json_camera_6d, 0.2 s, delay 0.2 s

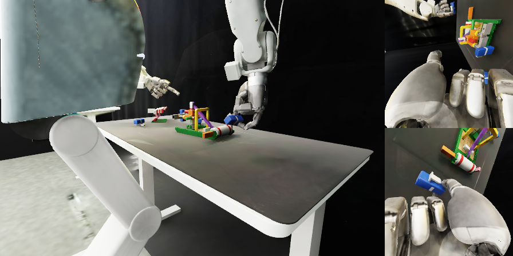R 148 -24 653, -47 62 63, -35 -78 52, 19, tips -35 -82 200, -32 -107 199, -18 -75 101, 2 -78 93, 20 -85 82. L -108 -193 1026, 59 39 -71, 47 55 69, 74, tips -57 59 199, -58 146 199, -21 77 100, 0 79 94, 18 86 83. Camera 200, 0 -98 -19
{"right": {"position": [0.148, -0.024, 0.653], "rotation": [-0.810, -0.026, -0.586, -0.348, -0.783, 0.515], "gripper": 0.019, "thumb": [-0.035, -0.082, 0.200], "index": [-0.032, -0.107, 0.199], "middle": [-0.018, -0.075, 0.101], "ring": [0.002, -0.078, 0.093], "little": [0.020, -0.085, 0.082]}, "left": {"position": [-0.108, -0.193, 1.026], "rotation": [-0.658, 0.740, -0.140, 0.470, 0.549, 0.691], "gripper": 0.074, "thumb": [-0.057, 0.059, 0.199], "index": [-0.058, 0.146, 0.199], "middle": [-0.021, 0.077, 0.100], "ring": [0.000, 0.079, 0.094], "little": [0.018, 0.086, 0.083]}}

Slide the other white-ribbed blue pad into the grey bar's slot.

{"right": {"position": [0.130, -0.028, 0.669], "rotation": [-0.821, -0.060, -0.568, -0.268, -0.838, 0.475], "gripper": 0.000, "thumb": [-0.035, -0.082, 0.200], "index": [-0.032, -0.107, 0.199], "middle": [-0.018, -0.075, 0.101], "ring": [0.002, -0.078, 0.094], "little": [0.020, -0.085, 0.082]}, "left": {"position": [-0.111, -0.201, 1.026], "rotation": [-0.658, 0.717, -0.231, 0.449, 0.620, 0.643], "gripper": 0.077, "thumb": [-0.057, 0.059, 0.199], "index": [-0.058, 0.146, 0.199], "middle": [-0.021, 0.077, 0.100], "ring": [0.000, 0.079, 0.094], "little": [0.018, 0.086, 0.083]}}
